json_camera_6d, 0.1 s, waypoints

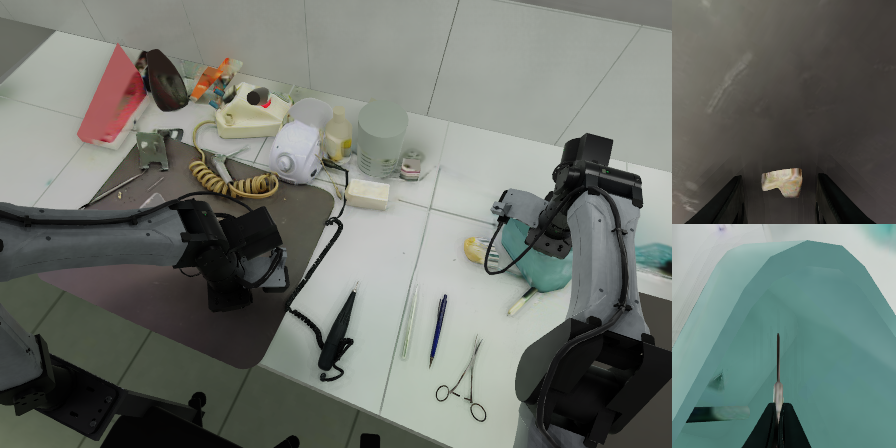R 387 27 736, 25 31 92, 50 -85 16, 4. L -180 131 731, 0 49 87, 20 86 -48, 36. Camera 720, 0 -48 -88
{"right": {"position": [0.387, 0.027, 0.736], "rotation": [-0.831, -0.417, 0.368, 0.498, -0.852, 0.158], "gripper": 0.004}, "left": {"position": [-0.180, 0.131, 0.731], "rotation": [0.980, -0.173, 0.100, 0.200, 0.856, -0.477], "gripper": 0.036}}

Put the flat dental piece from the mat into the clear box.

{"right": {"position": [0.388, 0.027, 0.736], "rotation": [-0.832, -0.417, 0.367, 0.497, -0.853, 0.159], "gripper": 0.000}, "left": {"position": [-0.180, 0.129, 0.728], "rotation": [0.977, -0.184, 0.111, 0.214, 0.855, -0.473], "gripper": 0.031}}
